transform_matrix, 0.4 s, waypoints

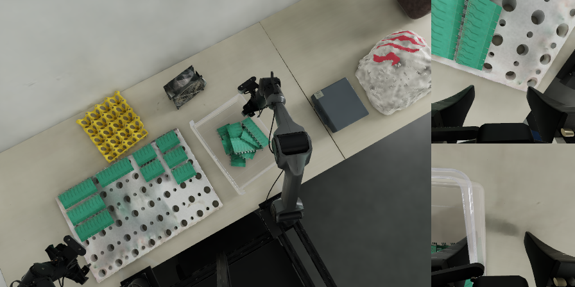R 392 -421 24, -3 9 -100, 15 -99 -9, 72. L 203 407 128, -1 0 -100, -93 -38 1, 82. Camera 194 -121 1111, 13 -8 -99, -48 -88 0
right matrix: 0.989 0.147 -0.028 0.392 0.149 -0.985 0.087 -0.421 -0.015 -0.090 -0.996 0.024; gripper: 0.072
left matrix: 0.377 -0.926 -0.013 0.203 -0.926 -0.377 0.000 0.407 -0.005 0.012 -1.000 0.128; gripper: 0.082

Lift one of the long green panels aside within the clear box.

right matrix: 0.988 0.147 -0.036 0.391 0.150 -0.984 0.093 -0.402 -0.022 -0.097 -0.995 0.025; gripper: 0.073
left matrix: 0.377 -0.926 -0.014 0.203 -0.926 -0.377 0.000 0.407 -0.005 0.013 -1.000 0.128
